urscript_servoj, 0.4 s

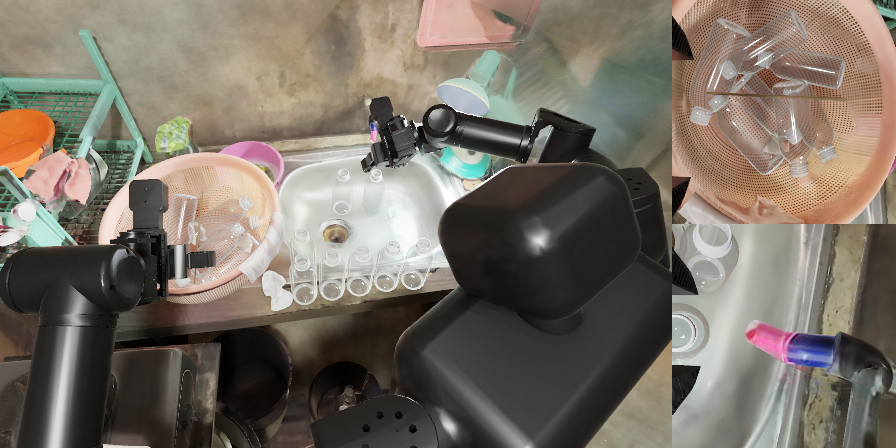R joints -55 -49 59 -84 -119 34 -63, 575 -316 76, 45 -16 -88, -33 -94 0, 52. L joints -82 70 -60 -109 101 75 12, 491 263 274, 46 -32 -83, -58 -82 -1, 80. Camera -4 316 972, 45 -38 -81, -63 -78 2
servoj([-0.9617, -0.8532, 1.0312, -1.4635, -2.0705, 0.6017, -1.0958]) # right
rq_move(115) # right
servoj([-1.4390, 1.2210, -1.0471, -1.9110, 1.7641, 1.3161, 0.2018]) # left
rq_move(38) # left

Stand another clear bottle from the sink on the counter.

servoj([-0.9269, -0.8265, 1.0570, -1.4140, -2.0119, 0.5692, -1.0316]) # right
rq_move(142) # right
rq_move(39) # left
